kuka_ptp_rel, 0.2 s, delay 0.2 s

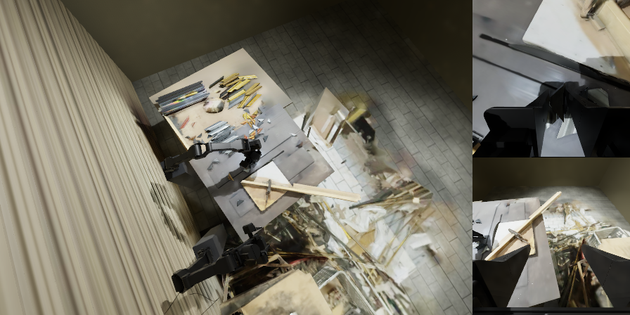R joints -1 70 75 -44 1 0, 356 -314 326, 77 -4 -64, -3 -100 2, 86. L joints -15 141 122 -47 19 40, 533 104 79, 28 -41 -87, -85 -52 -3, 24. Camera 296 -107 1340, 10 22 -97, 91 -42 0

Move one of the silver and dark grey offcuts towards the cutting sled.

L: PTP_REL {A1 -1.36, A2 -4.57, A3 -7.77, A4 2.54, A5 -0.27, A6 0.46}
L: GRIP(19.3)
